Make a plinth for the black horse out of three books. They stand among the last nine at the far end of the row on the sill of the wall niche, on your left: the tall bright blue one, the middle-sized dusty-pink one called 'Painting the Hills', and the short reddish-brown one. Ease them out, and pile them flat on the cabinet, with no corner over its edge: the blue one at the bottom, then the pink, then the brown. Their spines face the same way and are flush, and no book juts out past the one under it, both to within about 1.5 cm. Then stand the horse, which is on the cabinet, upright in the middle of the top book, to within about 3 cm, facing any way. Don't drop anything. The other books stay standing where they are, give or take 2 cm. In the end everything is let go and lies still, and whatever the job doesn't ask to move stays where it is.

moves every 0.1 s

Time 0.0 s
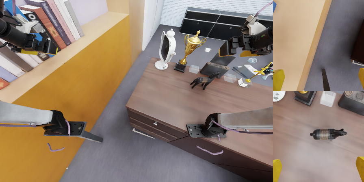C555 R613563345502587549600498499094 L391565348502589546600499497095

L498499503503497502463
L496499506507493504463
L493497511512488507480
L491493515516484509500
L488488519520482511500
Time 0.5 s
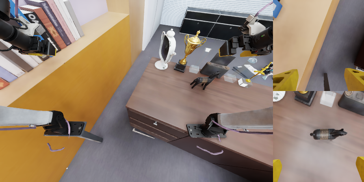C555 R613563345502587549600498499094 L391566350493585552600505505059

L485487522522479512500
L483487523523478512500
L482485523524477512500
L481483523525477512500
L481481522525477512500
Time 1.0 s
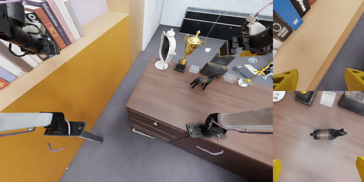C555 R613563345502587549600498499094 L388567356470571564595515527059

L481480522526477512500
L481479521526476512500
L481479519526476512500
L481478518527476512500
L481479517526476512500
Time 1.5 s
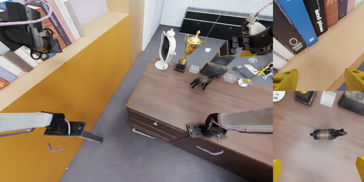C555 R613563345502587549600498499094 L385565363446548569583519552059

L482481517526476512500
L483481516525477512500
L484481515525477511500
L485480514526477511500
L486481512526478511500
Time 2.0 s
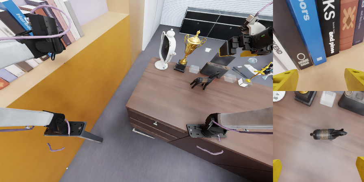C555 R613563345502587549600498499094 L380563370425523562566514574059

L485482511524479511500
L483481510523480511500
L481481509518485508500
L481483505514489505500
L481484502510492502500
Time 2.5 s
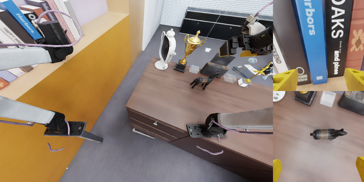C555 R613563345502587549600498499094 L376561376414504551551506586059

L484488501508495502500
L488493503505496501500
L492495503503498501500
L492497503
L492496504
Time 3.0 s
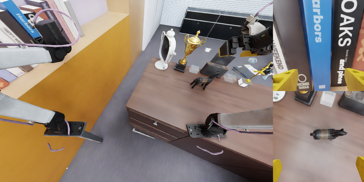C555 R613563345502587549600498499094 L372559376412501548548502588059

L490496505
L492496506
L495495506
L498494505
L499493504
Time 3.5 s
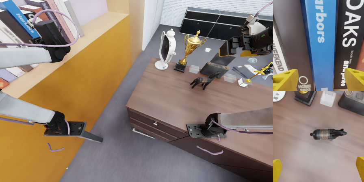C555 R613563345502587549600498499094 L370560376412501547547503588059

L499493504
L499493504
L499493504
L499493504
L499493504
L499494504
L499496502
L499499501
hold
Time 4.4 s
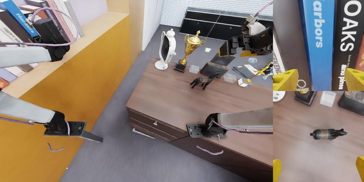C555 R613563345502587549600498499094 L370558377412500547547501588059

hold
L490500505
L481500509
L479500511
L484500510
L488500510
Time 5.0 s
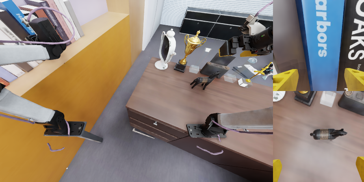C555 R613563345502587549600498499094 L363559380411500546546502589059

L488499510
L488499510
L489499509
L494500506
L497500504
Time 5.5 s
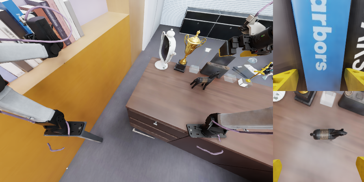C555 R613563345502587549600498499094 L359559383412500547547502588059

L500500502500501500460
L500500502500500500460
L500500501500500500461
L500500501500500500467
L500500500501500500467
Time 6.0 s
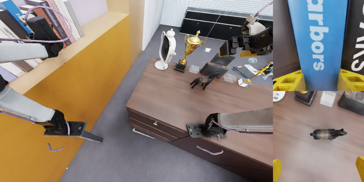C555 R613563345502587549600498499094 L359559383412500547547502588035

L500500500501500500467
L509500496
L518500491
L526500486
L532500481
L523500483
L511499485
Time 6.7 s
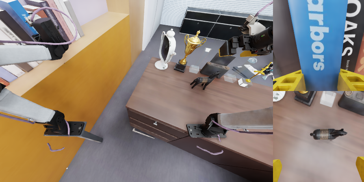C555 R613563345502587549600498499094 L368559381413500550550501587035

L502500489500497500524
L500499490500497500524
L500499490500497500521
L500499490
L501499491
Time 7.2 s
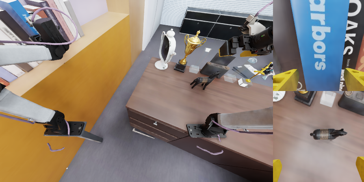C555 R613563345502587549600498499094 L368559381413500549549502587057

L501499491
L492499496
L484499500
L480499503
L481499506
L490500507
L497501505
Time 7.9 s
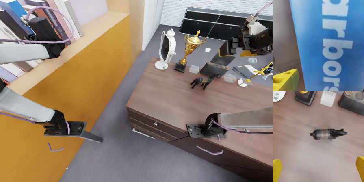C555 R613563345502587549600498499094 L361558381411500546546501589057

L500500503500502500460
L501500502500501500460
L500500501500500500462
L500500500500500500466
L500500500500500500466
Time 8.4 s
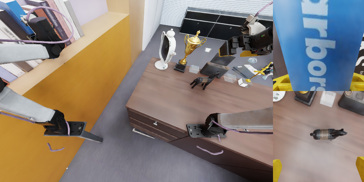C555 R613563345502587549600498499094 L361559382412500547547501588035

L500500500500500500466
L510500495
L520500489
L531500482
L540501476
L541501471
L538500469499497500490
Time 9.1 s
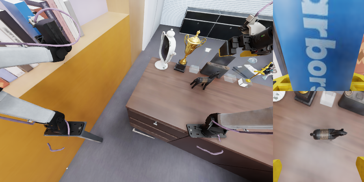C555 R613563345502587549600498499094 L374558378414499550550501586035

L537500468499496500490
L536500468499496500490
L523500473500495500490
L519501474500496500490
L516500475500497500490
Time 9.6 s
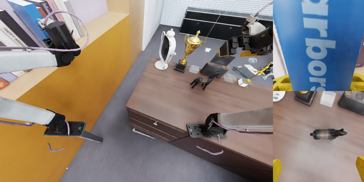C555 R613563345502587549600498499094 L387559371414499550550502586035

L516499474
L514499479
L509497481500498500490
L507495482500499499490
L506494482501500499490
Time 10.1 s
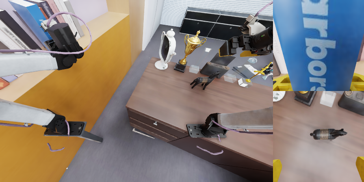C555 R613563345502587549600498499094 L393558367414500552551503586035

L506494483501501499490
L505494485
L503492487501502500490
L502490489501502500490
L500491490
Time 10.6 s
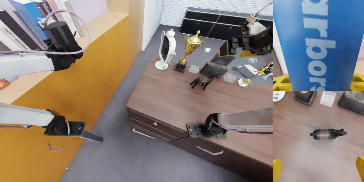C555 R613563345502587549600498499094 L395555364416499554554503584035

L500494492
L501497493
L501498494
L501498494
L500498494
L500498494
L500498494
L500498494
L500498494
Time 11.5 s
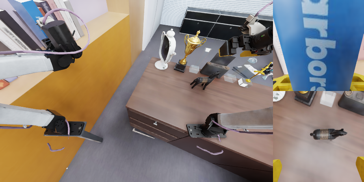C555 R613563345502587549600498499094 L395555363416499554554503584035

L500498494
L500499495
L500501497
L500502499
L500502499
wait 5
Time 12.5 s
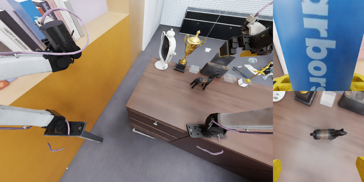C555 R613563345502587549600498499094 L395554362416499555555501584035

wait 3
L506493497500504499490
L513485494501507499490
L525484491504513497490
L532484490507516494490
L537493490509519491490
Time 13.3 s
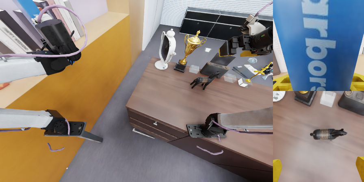C555 R613563345502587549600498499094 L403551358424499565565497576035

L539503491510520490490
L541510491510521489490
L542516491510521488490
L529511496507515491490
L529509496508514488490
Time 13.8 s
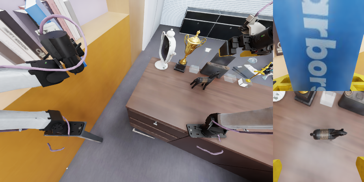C555 R613563345502587549600498499094 L418555353442500582580482557035

L532509494508516487490
L527508494507513489490
L531510493507515488490
L533511492507515486490
L528509493506513488490
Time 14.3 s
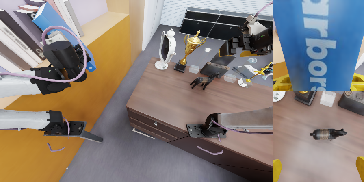C555 R613563345502587549600498499094 L430559348458500591586468540035

L532510491506515487490
L534510490506515485490
L530509491505513486490
L534510490504514485490
L536514490504514485490
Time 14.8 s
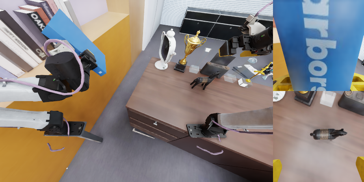C555 R613563345502587549600498499094 L441562343475500597585453522035

L534515491503513487490
L537518490502514487490
L538516488502514485490
L537515488502513485490
L539518487502513485490
